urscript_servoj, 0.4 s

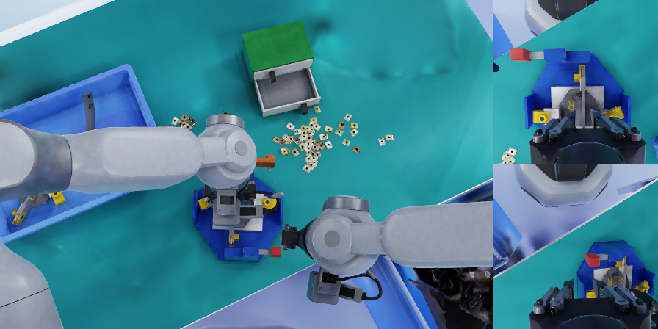R joints -124 -49 78 134 -9 -7 -52, 308 -84 135, 18 18 -97, 8 98 20, 29. L joints 136 70 -82 -102 0 -15 52, 385 26 75, -3 -1 -100, 4 100 -1, 22. Camera 115 3 1254, 29 0 -96, -2 -100 0
servoj([-2.1719, -0.8496, 1.3674, 2.3466, -0.1595, -0.1268, -0.9047]) # right
rq_move(174) # right
servoj([2.3649, 1.2288, -1.4296, -1.7772, 0.0015, -0.2559, 0.9103]) # left
rq_move(192) # left

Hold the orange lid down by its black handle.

servoj([-2.2032, -1.1272, 1.4857, 2.3049, -0.0071, -0.2873, -1.0543]) # right
rq_move(170) # right
servoj([2.2709, 1.1089, -1.4878, -1.7793, -0.1532, -0.3284, 0.9403]) # left
rq_move(141) # left
